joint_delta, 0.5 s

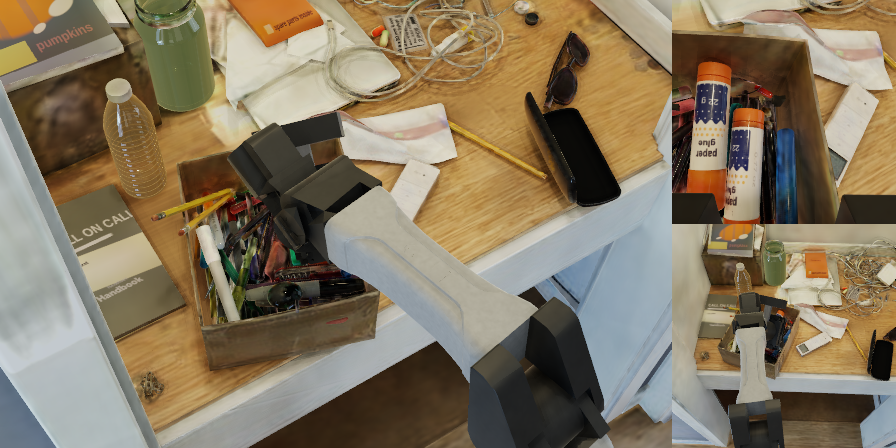R joints 14 150 142 -56 31 23, 566 66 72, 50 -40 -77, -35 -90 25, 24. Camera 72 322 940, 50 -25 -83, -45 -89 0

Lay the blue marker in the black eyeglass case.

R500502509494503499501
